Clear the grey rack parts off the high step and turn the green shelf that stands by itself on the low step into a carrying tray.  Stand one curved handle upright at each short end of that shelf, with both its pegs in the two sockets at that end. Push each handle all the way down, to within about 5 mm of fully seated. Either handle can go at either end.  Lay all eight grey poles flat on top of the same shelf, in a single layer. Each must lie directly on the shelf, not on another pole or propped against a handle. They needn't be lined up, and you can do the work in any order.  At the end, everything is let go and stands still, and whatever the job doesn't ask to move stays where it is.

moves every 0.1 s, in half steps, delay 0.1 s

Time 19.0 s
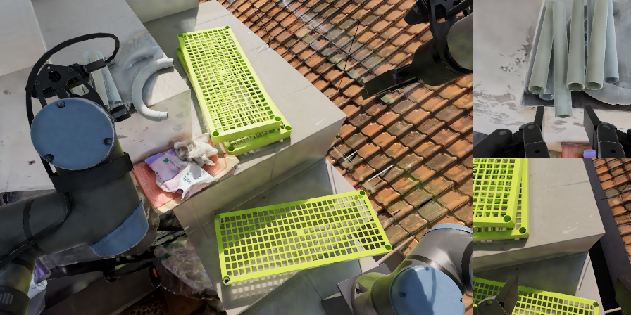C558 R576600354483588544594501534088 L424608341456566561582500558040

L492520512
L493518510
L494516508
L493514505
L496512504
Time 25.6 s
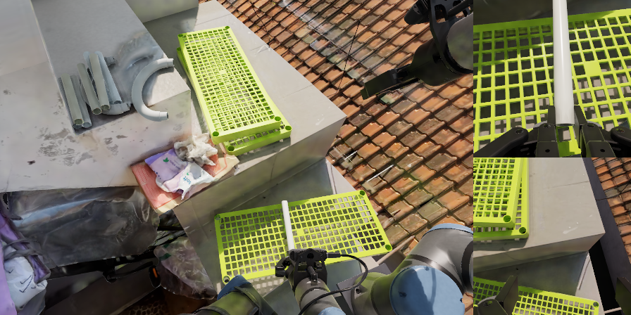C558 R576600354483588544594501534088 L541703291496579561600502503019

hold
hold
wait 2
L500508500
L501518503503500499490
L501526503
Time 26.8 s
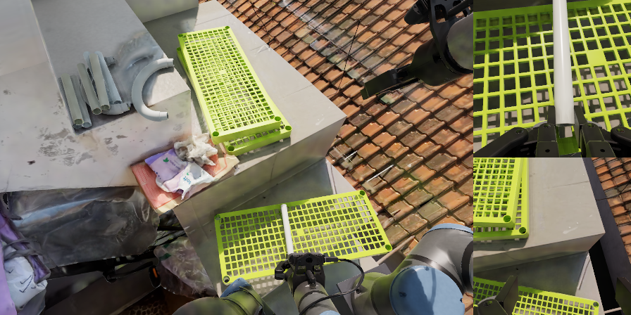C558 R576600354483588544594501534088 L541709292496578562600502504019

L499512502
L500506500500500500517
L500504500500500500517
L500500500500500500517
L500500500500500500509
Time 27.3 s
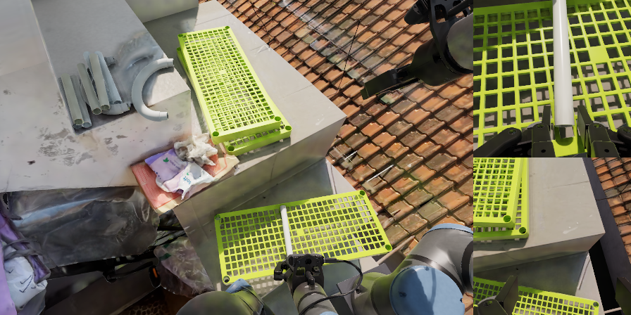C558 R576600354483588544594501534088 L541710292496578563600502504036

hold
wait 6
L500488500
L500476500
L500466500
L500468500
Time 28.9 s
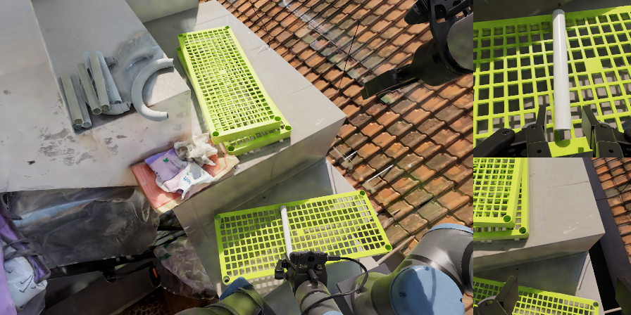C558 R576600354483588544594501534088 L541704292496578563600502504036

L495490511501498498500
L479458538504494493500
L452412579507488486500
L419364612512484481500
L386328629520480479500
L353302628526480479500
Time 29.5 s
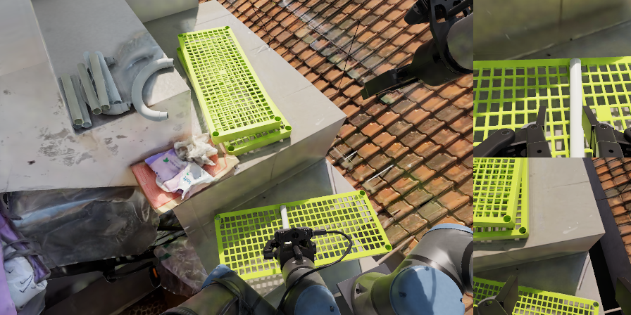C558 R576600354483588544594501534088 L528682310498573568599491513036

L326288612531478482500
L308284585536478487500
L307294551538478492500
L319314521537480498500
L348342500532482503500
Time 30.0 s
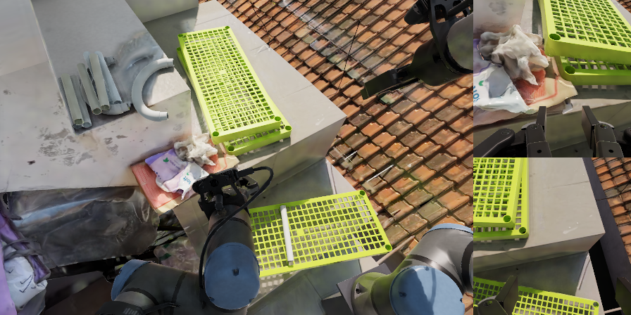C558 R576600354483588544594501534088 L486635327492552585594476524036

L386380487524486505500
L430428487515490505500
L470470492505496503500
L492496498
hold
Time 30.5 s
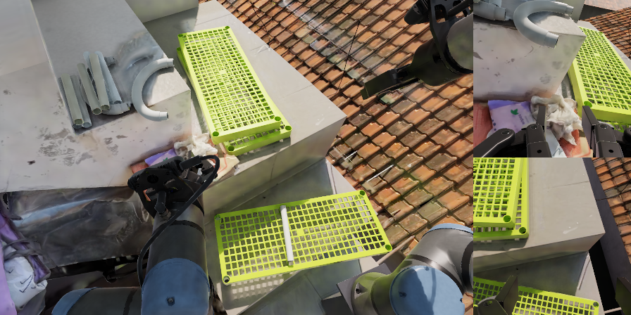C558 R576600354483588544594501534088 L471618325484542589593476528036

hold
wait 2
L478488518500498504500
L419458558501490516500
L341422599500482531500
L284402614496476540500
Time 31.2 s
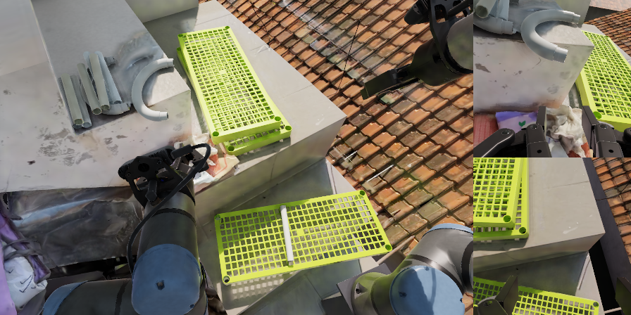C558 R576600354483588544594501534088 L458612334476540588593484533036

L275406596494476539500
L334434560493482528500
L418470526498492513500
L481492506
hold
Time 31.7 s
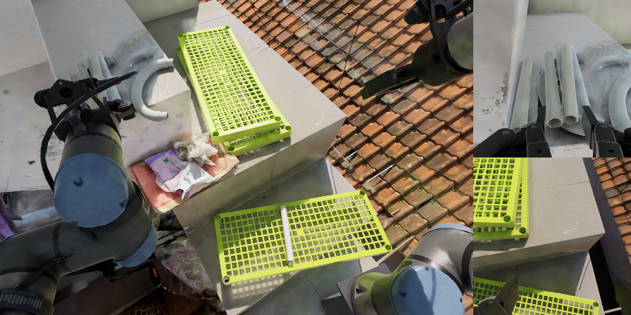C558 R576600354483588544594501534088 L426599347459536584590502543036

hold
hold
L496508509500500500523
L489516517500500500523
L487520522501500498522
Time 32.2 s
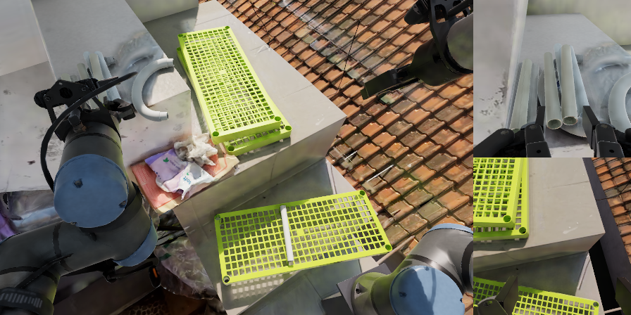C558 R576600354483588544594501534088 L426601348459537583590502543051

L490512515501500498508
L495504511
L496500507
L494506513
L492510516
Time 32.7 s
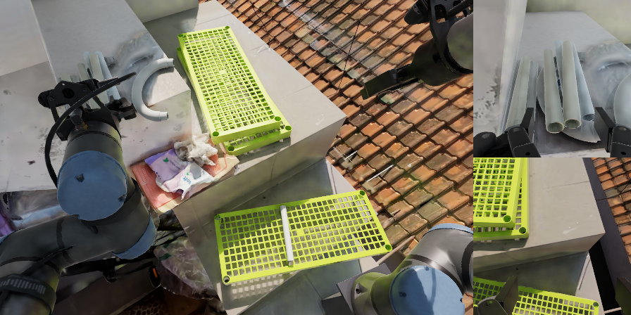C558 R576600354483588544594501534088 L424603351459537584590502543059

L491512518
L493508514
L494506513
L495504511
L496504509
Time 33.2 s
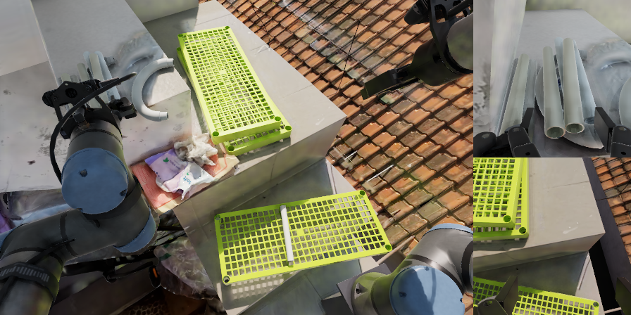C558 R576600354483588544594501534088 L423606354459537584590501543059

L496502507
L497500505500500500460
L498498504500500500460
L499498502500500500460
L500498500500500500460
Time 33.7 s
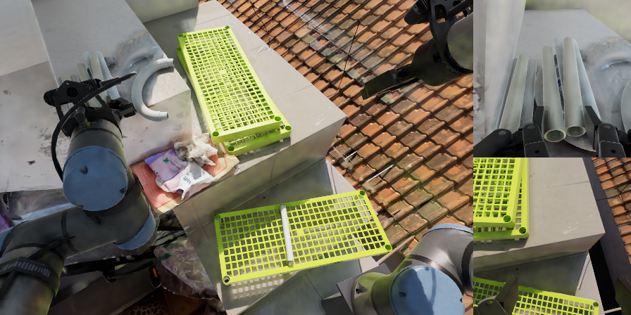C558 R576600354483588544594501534088 L422606355459537583590501543037

L500498500500500500463
L500498500500500500464
L500498500500500500464
hold
hold
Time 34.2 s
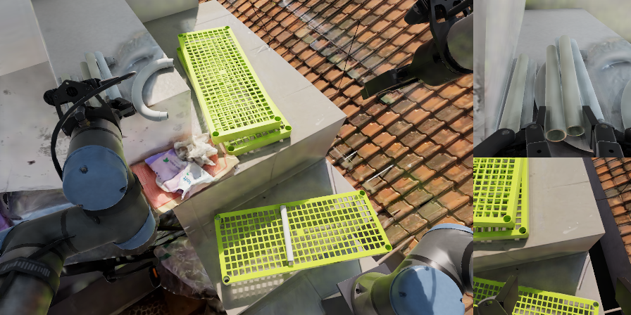C558 R576600354483588544594501534088 L422606355459537583590501543037

hold
hold
L500488496
L500478491
L499474488
L500474487
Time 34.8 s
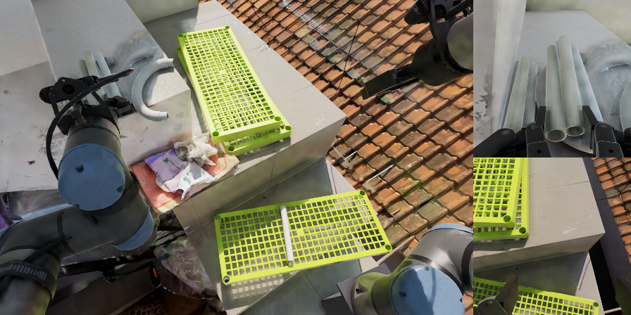C558 R576600354483588544594501534088 L422603354459537583590501543036

L500472487
L502472487
L501486494
L501496498
hold
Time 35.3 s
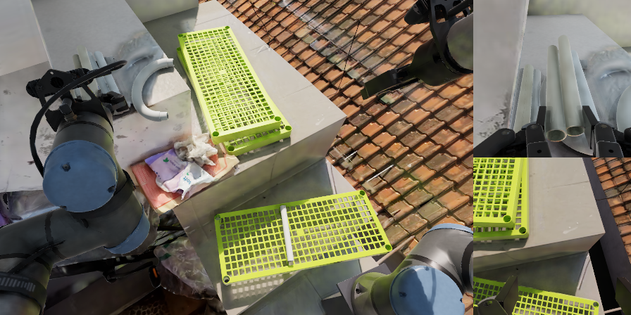C558 R576600354483588544594501534088 L423599352459537583590501543036

hold
L507500504501500503490
L527500513504502504490
L559500525508506506490
L592500535512508508490
L625498540516512508490
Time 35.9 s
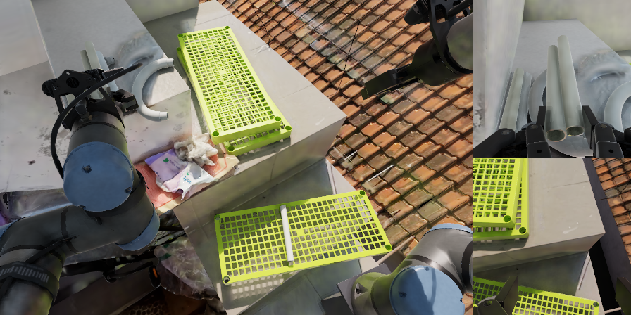C558 R576600354483588544594501534088 L431598355460532586591503541036

L654500537521514508490
L680504525524516505490
L700510506527514504490
L714514484529516501490
L717522459530516497490
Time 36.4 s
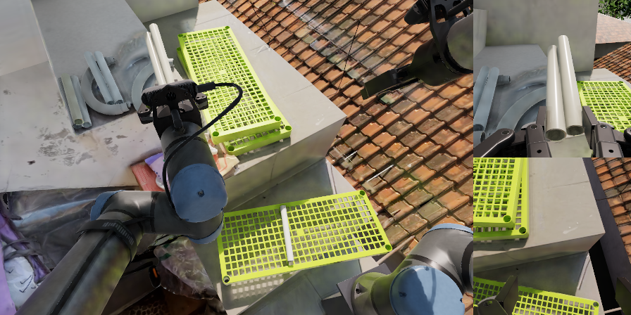C558 R576600354483588544594501534088 L472599359469512594595500531036

L714528435529518492490
L701536415527516487490
L682540399523516485490
L657544393520514483490
L630544393517514484490
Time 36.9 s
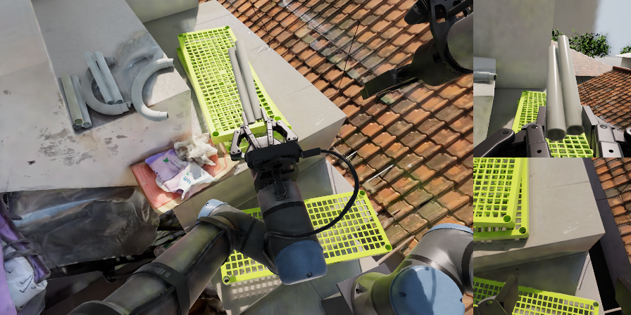C558 R576600354483588544594501534088 L516607340482494598598486517036

L599542404513512484490
L572534424509508487490
L542522452504504491490
L520510479
L505504494
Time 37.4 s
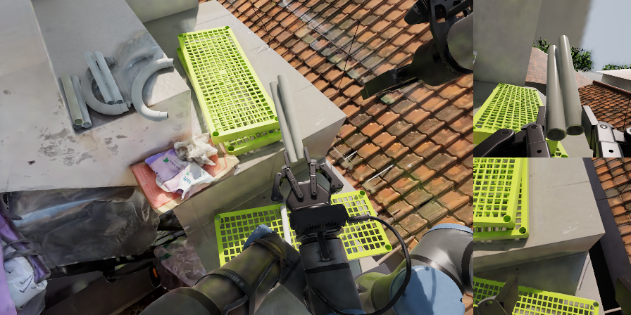C558 R576600354483588544594501534088 L531613325487489598597477511036

hold
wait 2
L509548496494504504490
L525664477475510510490
L533804438451518518490
L521738445460512513490
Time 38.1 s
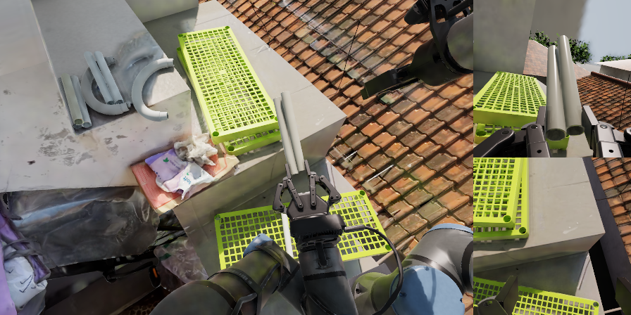C558 R576600354483588544594501534088 L535639321492502600598483508036

L496764411453512517490
L464778375448510519490
L465744386453510517490
L451672397463504515490
L459608426476502513490
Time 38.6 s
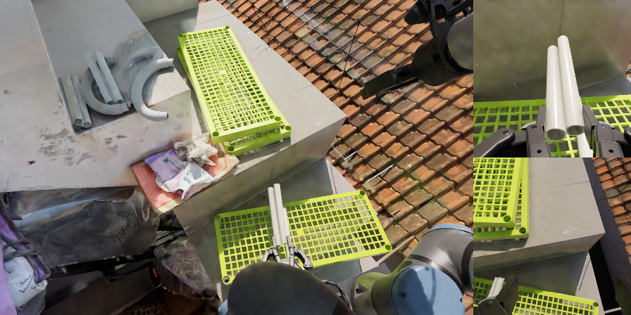C558 R576600354483588544594501534088 L530690300497534594600497504036

L465590436479502510490
L492520485
hold
hold
hold
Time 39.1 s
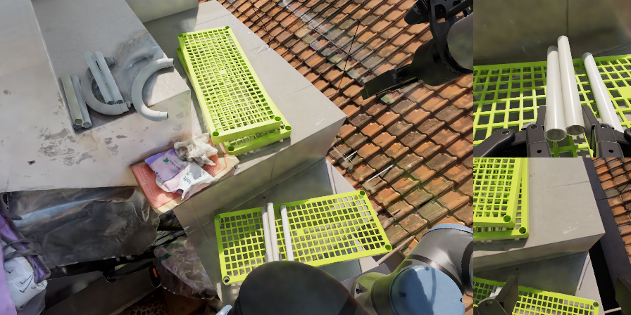C558 R576600354483588544594501534088 L526702292496542591600501503037

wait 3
L500504500
L500510500
L501518498
L501522498
L501516498
L501514498502500501490
L501512498
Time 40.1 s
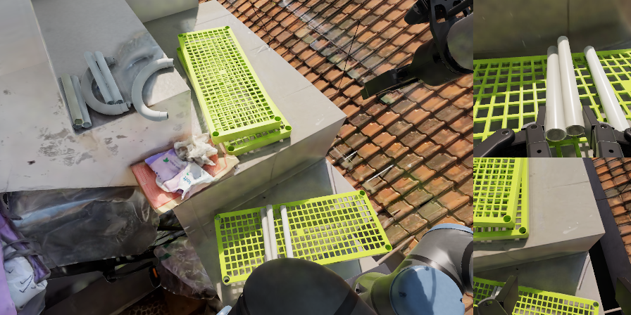C558 R576600354483588544594501534088 L526705292496542591600501504037

L501516498
L501514498
L501508498500502500518
L501504498500500500518
L500502500500500500518
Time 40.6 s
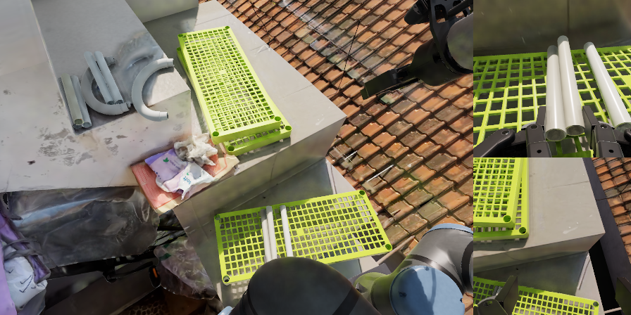C558 R576600354483588544594501534088 L526707291497542591600502503043

L500502500500500500511
hold
hold
hold
hold
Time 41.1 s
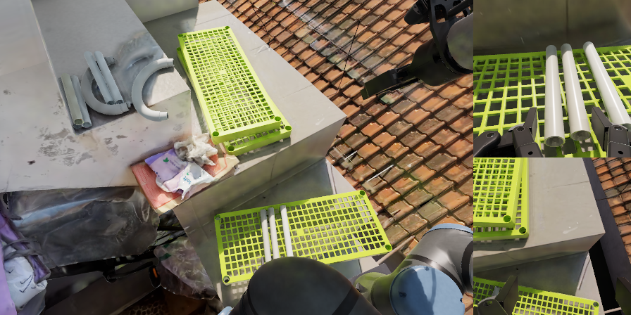C558 R576600354483588544594501534088 L526707291497541591600502503054

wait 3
L500488500
L500476500
L500466500
L500466500
L500474500
L500486500
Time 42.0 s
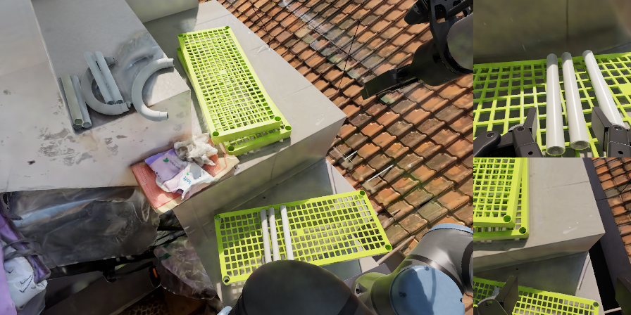C558 R576600354483588544594501534088 L526702291497542591600502503054

L502496501
hold
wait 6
L501490512502498501500
L502464541504494502500
L499424582509488504500
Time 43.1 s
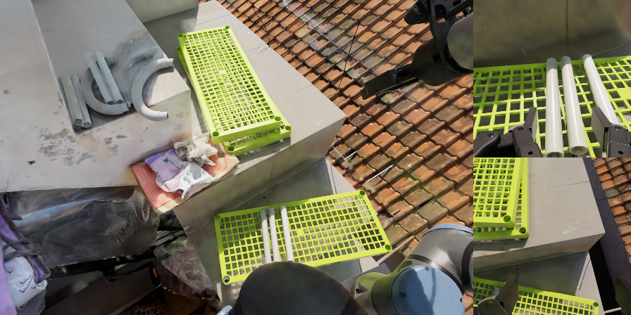C558 R576600354483588544594501534088 L526699294495541591600502504054

L491376621512482504500
L476330647515478505500
L452286659516474508500
L422252656517472511500
L439332595512482508500
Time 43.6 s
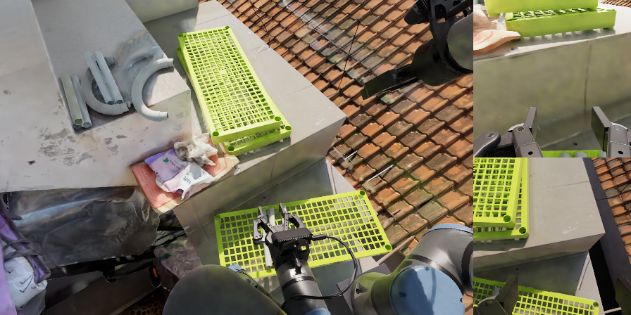C558 R576600354483588544594501534088 L519660326477530593597506522054

L422320575510482507500
L400298562511478510500
L411316554510480507500
L410334529508482506500
L409340513505484507500
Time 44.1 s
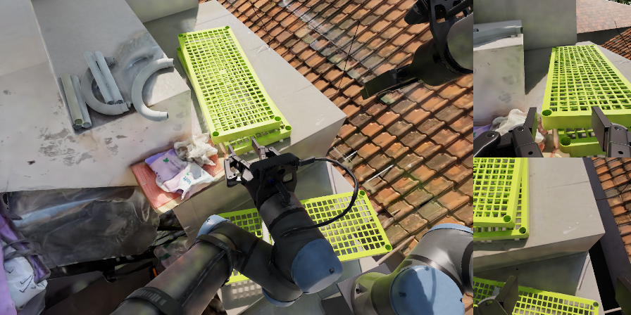C558 R576600354483588544594501534088 L501622339463522590593509536054

L389308507510482507500
L428384496506488505500
L469448496504494502500
L492488498
hold
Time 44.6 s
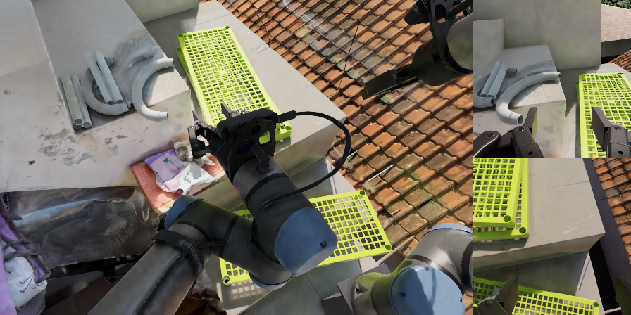C558 R576600354483588544594501534088 L486595339454516588589510544054

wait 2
L493502510497500501500
L472504538491500500500
L441506573485498499500
L404510602479496494500
L373516615474494489500
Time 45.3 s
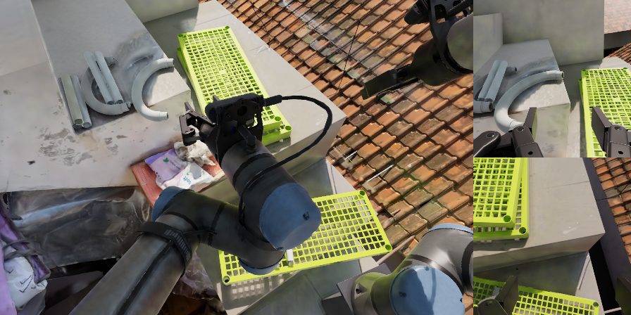C558 R576600354483588544594501534088 L477596350454523586589513544054

L343522614470494485500
L323522599470492480500
L312522576470492474500
L320518551474490471500
L340516530480490472500
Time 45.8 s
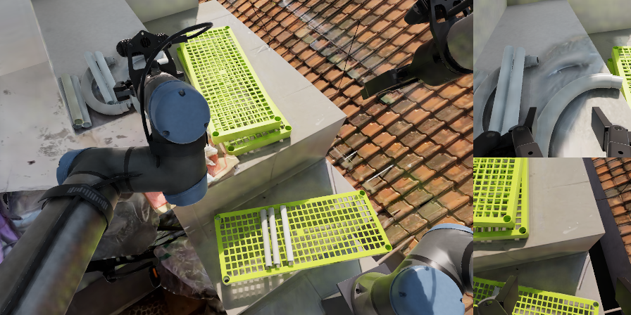C558 R576600354483588544594501534088 L438602371456550574588509547054

L375510513487492478500
L420508504492494485500
L464504500496498494500
L491500500
hold
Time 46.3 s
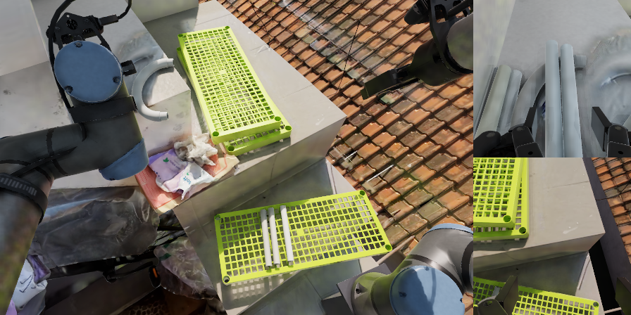C558 R576600354483588544594501534088 L421603372459559569587503550054

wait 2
L495510506
L491518513
L488524519
L491518513
L496510509
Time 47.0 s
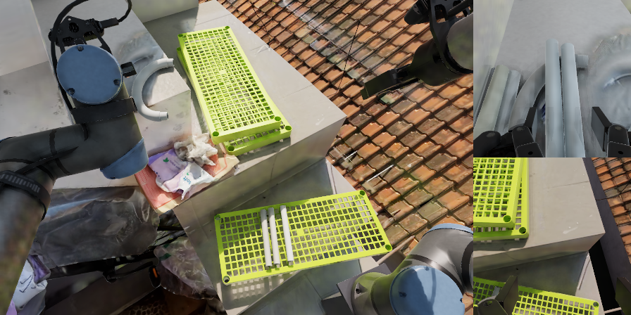C558 R576600354483588544594501534088 L419606375459559569587503550054

L495510511
L493516514
L491516513
L492512512
L495510511
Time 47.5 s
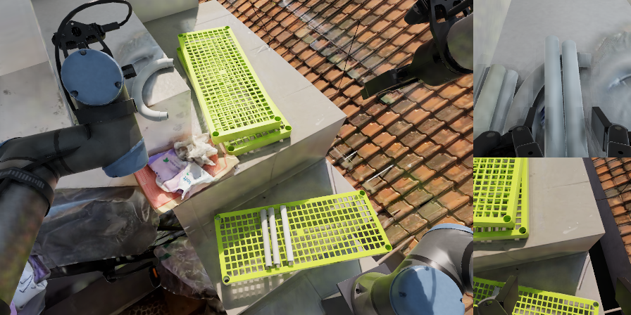C558 R576600354483588544594501534088 L418609377459559569587503550054

L495510511
L496508507
L496506507
L498504504501500498460
L498502504501500498460
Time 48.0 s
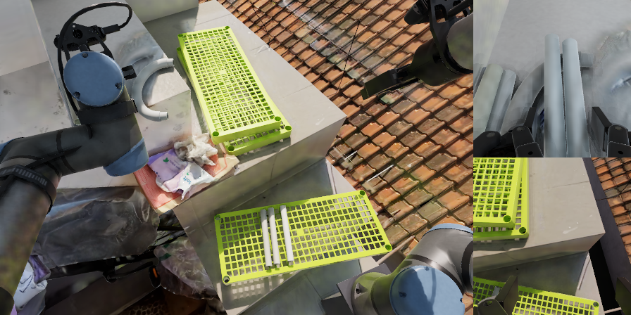C558 R576600354483588544594501534088 L417611378459560569587503550053

L499500502500500500460
L500498500500500500465
L500500500500500500468
L502500501500500500468
L500500500500500500467
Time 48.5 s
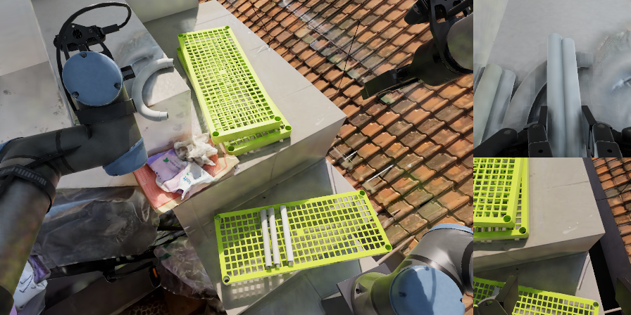C558 R576600354483588544594501534088 L417611378459560569587502550034

hold
hold
L500500500500500500467
L500500500500500500466
L500500500500500500465
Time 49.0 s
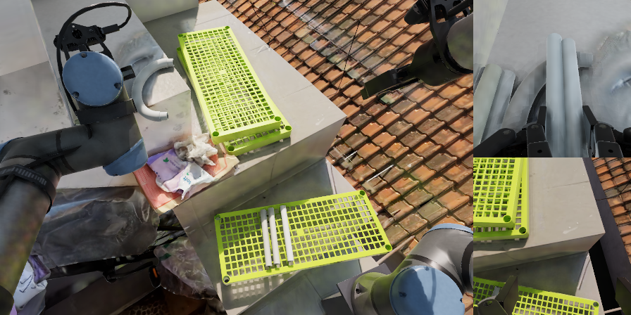C558 R576600354483588544594501534088 L417611378459560569587502550036

L500500500500500500465
hold
hold
hold
L500500500500500500471
L500500500500500500470
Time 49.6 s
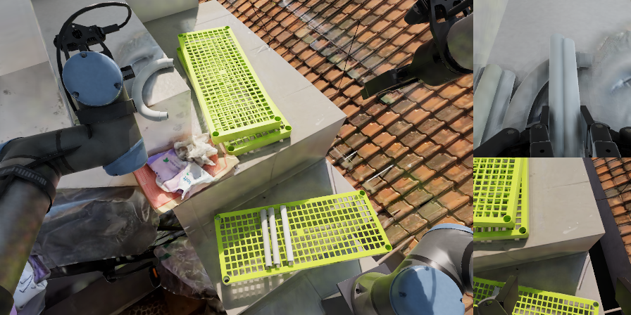C558 R576600354483588544594501534088 L417611378459559569587502550033

L500500500500500500468
L500500500500500500467
L500500500500500500466
L500500500500500500472
L500500500500500500473
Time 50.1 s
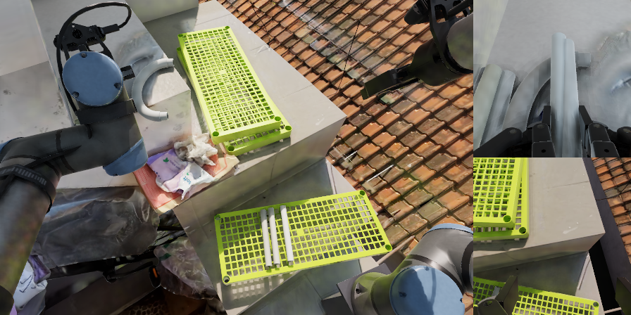C558 R576600354483588544594501534088 L417611378459559569587502550028

L500500500500500500472
L500500500500500500471
L500500500500500500469
L500500500500500500469
L500500500500500500473
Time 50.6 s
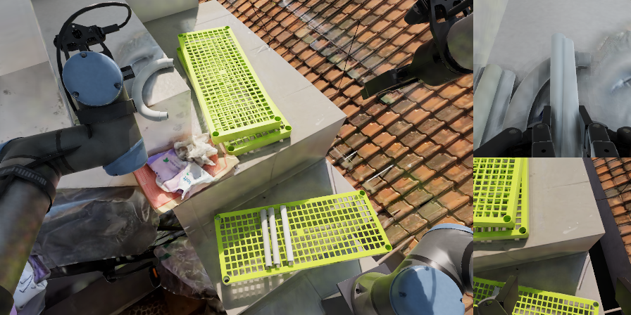C558 R576600354483588544594501534088 L417611378459560569587502550031

L500500500500500500470
L500500500500500500468
L500500500500500500466
L500500500500500500468
L500500500500500500468
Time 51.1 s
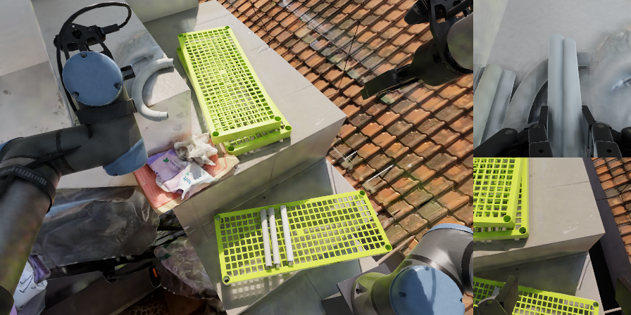C558 R576600354483588544594501534088 L417611378459559569587502550033

L500500500500500500467
hold
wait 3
L503490499
L504478500
L506472501
